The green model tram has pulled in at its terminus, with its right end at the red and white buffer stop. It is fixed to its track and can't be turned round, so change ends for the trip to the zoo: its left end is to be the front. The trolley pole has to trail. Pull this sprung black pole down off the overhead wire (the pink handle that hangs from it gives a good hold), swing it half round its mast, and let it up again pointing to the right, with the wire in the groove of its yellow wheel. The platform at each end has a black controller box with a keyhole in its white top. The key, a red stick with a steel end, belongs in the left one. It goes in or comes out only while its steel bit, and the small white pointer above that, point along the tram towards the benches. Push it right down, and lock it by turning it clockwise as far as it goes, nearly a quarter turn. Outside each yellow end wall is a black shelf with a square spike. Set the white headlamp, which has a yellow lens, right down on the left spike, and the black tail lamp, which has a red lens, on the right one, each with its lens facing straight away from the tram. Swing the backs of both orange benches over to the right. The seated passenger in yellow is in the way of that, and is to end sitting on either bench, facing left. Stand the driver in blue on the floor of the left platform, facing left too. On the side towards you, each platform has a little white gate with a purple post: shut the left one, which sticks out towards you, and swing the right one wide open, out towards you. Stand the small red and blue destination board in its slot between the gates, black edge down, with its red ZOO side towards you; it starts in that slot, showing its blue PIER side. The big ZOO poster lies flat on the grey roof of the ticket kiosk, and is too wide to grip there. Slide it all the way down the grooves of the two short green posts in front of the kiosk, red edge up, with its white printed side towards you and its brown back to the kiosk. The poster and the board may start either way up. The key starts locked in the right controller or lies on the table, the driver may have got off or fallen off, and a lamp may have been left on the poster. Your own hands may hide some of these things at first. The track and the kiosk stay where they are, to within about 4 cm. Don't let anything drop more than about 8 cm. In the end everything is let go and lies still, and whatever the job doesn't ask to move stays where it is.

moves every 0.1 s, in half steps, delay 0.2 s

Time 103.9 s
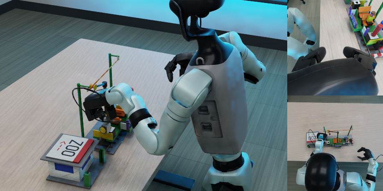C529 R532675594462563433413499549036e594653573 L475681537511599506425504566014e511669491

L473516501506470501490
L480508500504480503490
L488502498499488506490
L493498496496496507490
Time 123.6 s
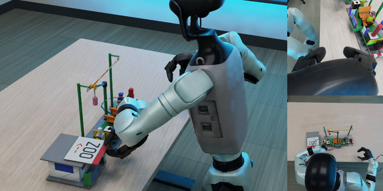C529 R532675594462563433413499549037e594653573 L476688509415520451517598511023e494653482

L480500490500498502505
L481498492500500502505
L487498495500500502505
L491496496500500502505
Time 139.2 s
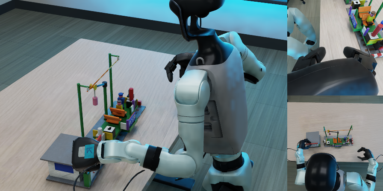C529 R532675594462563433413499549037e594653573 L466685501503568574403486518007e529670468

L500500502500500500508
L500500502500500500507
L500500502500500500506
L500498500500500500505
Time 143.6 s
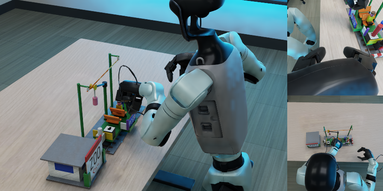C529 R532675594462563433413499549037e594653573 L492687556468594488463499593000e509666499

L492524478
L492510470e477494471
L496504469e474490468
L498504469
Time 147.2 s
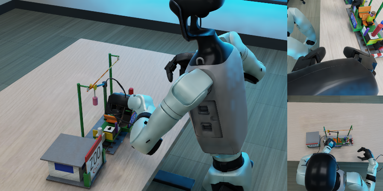C529 R532675594462563433413499549037e593654573 L485692544470595488463500593000e502663487

R413526454533468488500 L511478498501502496500
R382530436547460481500 L514494493502502490500
R380532429551462478500 L516504489503502484500
R392522438551476478496 L529522477502504470500
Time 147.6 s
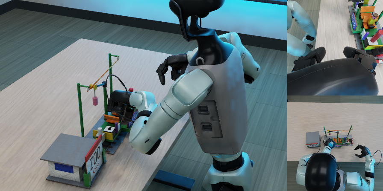C529 R522677589471571436408497538037e588655577 L487689543473595488463501593000e502662486

R406516449549486477500 L537534469504504458500
R435510469538498481500 L547550446510502441500
R454508483529504485500 L557558430514498429500
R468508498525510489500 L559556410523490425500
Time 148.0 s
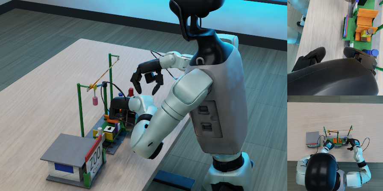C529 R503679579489589456403499523037e570658584 L492693538491599489465507593000e504663479

R466500506522512492500 L560546406532482429500
R465498511522514494500 L555526399541470437500
R466498516524516494500 L551508400546462444500
R468496518525516495500 L539488416543462458500
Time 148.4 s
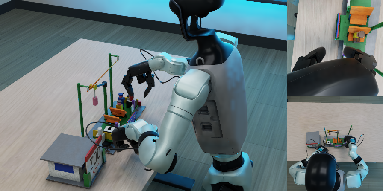C529 R496680578494595469404503527037e559658584 L502704520534594501460513591000e512660462

R467494520525516495500 L527480434539462469500
R467496520525516495500 L520476449533464478500
R467498520527516495500 L520478449529466479500
R467500520529516496500 L518478451524466482500
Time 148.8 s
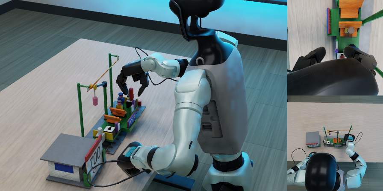C529 R491681580497598481406503535037e551657584 L510703505553579531443507582000e523649448

R467500520532514494500 L518478449522466484500
R476498516523510496500 L518478449520464484500
R486494509515504499500 L517476446519462485500
R493494505506502501500 L521474437517456485500
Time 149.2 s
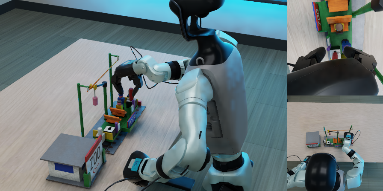C529 R486682583500600495410502543037e544656582 L513699497552568551428502569000e528642443

R494494501 L522470429517452487500
R496494501 L512480449512466492500
R496494501 L503490474507484497500
R496494501 L500498490
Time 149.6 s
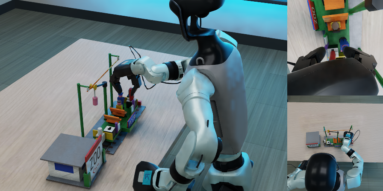C529 R485682583500600498410501544037e543656581 L517694487542559569414502550000e533635441

R496494501 L506502491499496496500
R496496501 L508504491497496495500
R496496499 L508504491497496495500
R496496499 L508504491
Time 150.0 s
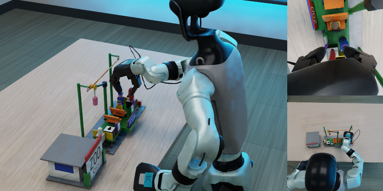C529 R485682584501600499410501545037e543656581 L516693486539557572412500548000e534634440

R496496499 L505502495
L505502497
hold
hold
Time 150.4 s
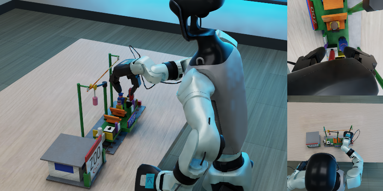C529 R485682584500600500410500544037e542655581 L517693485539557572411502546000e534634440

hold
R489512506
R478522508
R480524508
R486524507
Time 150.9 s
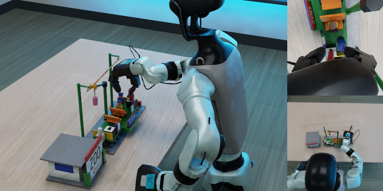C529 R484682584499600501410499545037e542656580 L517694485539557572411502546000e534634440

R491524506
R491524504
R493518503
R496516501
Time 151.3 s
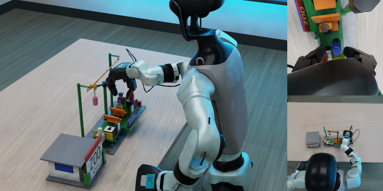C529 R481686585499600501410499545037e540656578 L517694485539557572411502546000e534634440

R498516500
R500518498
R500520498
R502522498
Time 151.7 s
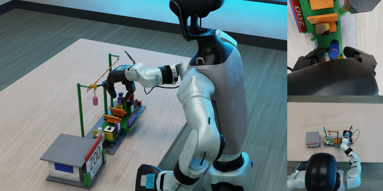C529 R480688585499600501410499544037e540657577 L517694485539557572411502546000e534634440

R504516499
R506512499
R505508497
R505508497
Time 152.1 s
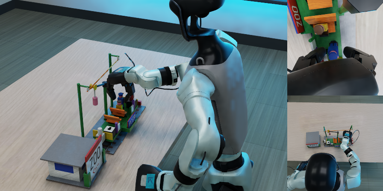C529 R479690586499600501410498545037e539657576 L517694485539557572411502546000e534634440

R505506497
R505506497
R503506496
R502504498
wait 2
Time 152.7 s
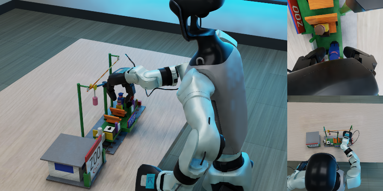C529 R480691585499600500410500545037e540658576 L517694485539557572411502546000e534634440

hold
hold
R500500500500500500463
R500500500500500500463
R500500500500500500474
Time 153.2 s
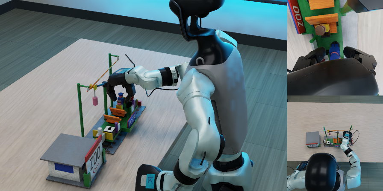C529 R480691585500600500410500544032e540658576 L517694485539557572411502546000e534634440

R500500500500500500482
R500500500500500500482
R500498500500500500482
hold
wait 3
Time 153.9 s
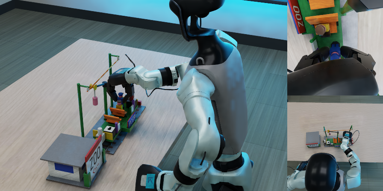C529 R480691585500600499410500544021e540658576 L517694485539557572411502546000e534634440

R500480500502498502490
R500462500
R501466494507490507490
R500478488510484510490
R501492484514480513490
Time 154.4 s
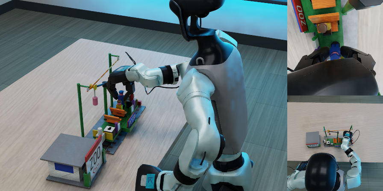C529 R481688585500600499410500544021e541657578 L517694485539557572411502546000e534634440

R501496486516478513490
R500494488516478513490
R500490490516478513490
R500488490516476513490
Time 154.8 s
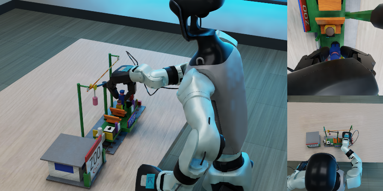C529 R482687583493600505406492533021e544658579 L517694485539557572411502546000e534634440

R502486490516476513490
R507480487518468514490
R511474484520460512490
R522470472524444505490
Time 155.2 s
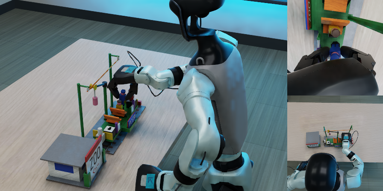C529 R483686582485598512403483519021e549658581 L517694485539557572411502546000e534634440

R531470457523432496490
R539480447518432489490
R540490441511436484490
R541500437506440481490
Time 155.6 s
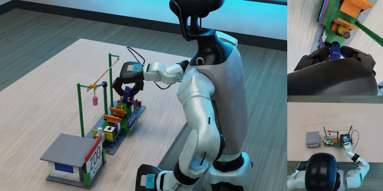C529 R487682580479596520402481490021e555655587 L517694485539557572411502546000e534634440

R541504437504440480490
R535506438501444484490
R530506441499450485490
R526510450496458489490
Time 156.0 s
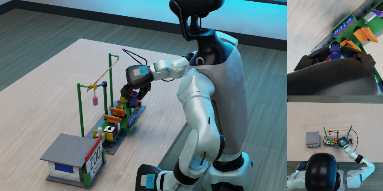C529 R495681569483597519413494451021e559649592 L517694485539557572411502546000e534634440

R523514458496464489490
R519516465496470491490
R518518469496472491490
R520522471494472491490
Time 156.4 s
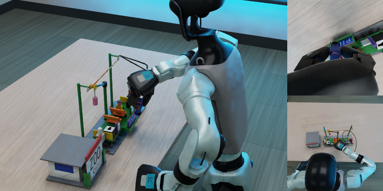C529 R500683561485598514428499430021e559647593 L517694485539557572411502546000e534634440

R518526469494472489490
R520530469493472486490
R523534468491472486490
R536550460485462481490
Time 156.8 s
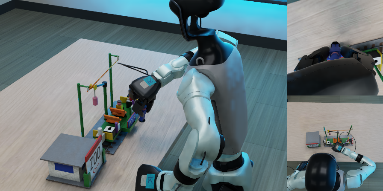C529 R504687556488599509441501419021e557647593 L517694485539557572411502546000e534634440

R547562448481454474490
R536546464486466479490
R522524484492484488490
R507504497
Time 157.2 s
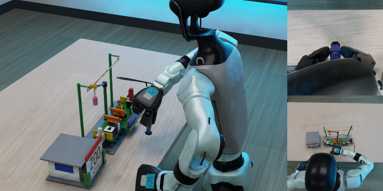C529 R509695549497600501462499408021e554648592 L517694485539557572411502546000e534634440

hold
R500506500
R498512500
R498512500
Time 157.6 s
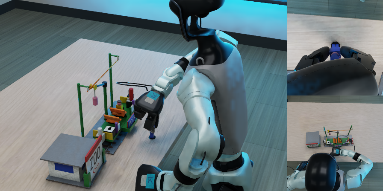C529 R511697548500600499466499406021e553649591 L517694485539557572411502546000e534634440

R500514500
R502514500
R502512498
R502514498
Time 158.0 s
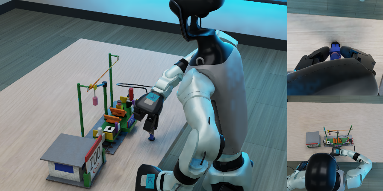C529 R511698548500600498466498406021e553650591 L517694485539557572411502546000e534634440

R500516498
R500514500
R500500500
R500500500500500500490
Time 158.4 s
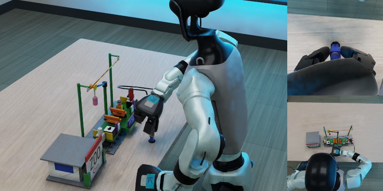C529 R511700548500600498466498406021e553651590 L517694485539557572411502546000e534634440

R500498500
hold
hold
R500498500500500500520
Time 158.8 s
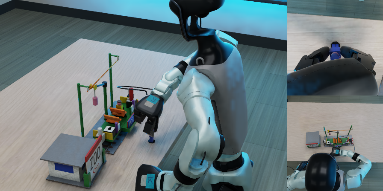C529 R511700547500600497466497406021e552651590 L517694485539557572411502546000e534634440

R500498500500500500520
R500498500500500500517
R498500500500502500511
R500500500500502500509
R500500500498500500507
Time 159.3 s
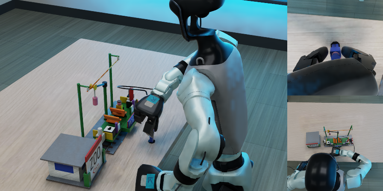C529 R511700547500600497466497406028e552651590 L517694485539557572411502546000e534634440

R498500500498500500506
R498500500500500500505
R498500502500502500505
R498500500500500500505
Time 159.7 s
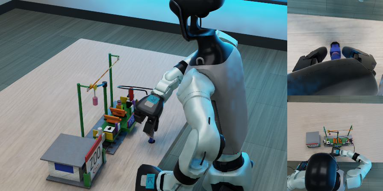C529 R511700547500600497466497406031e553651590 L517694485539557572411502546000e534634440

R498498500500500502505
R500500500500500500505
R500500500500500500505
R500500500500500500505
R500478500500500500505
R500456500500500500505
R500436498498500500505
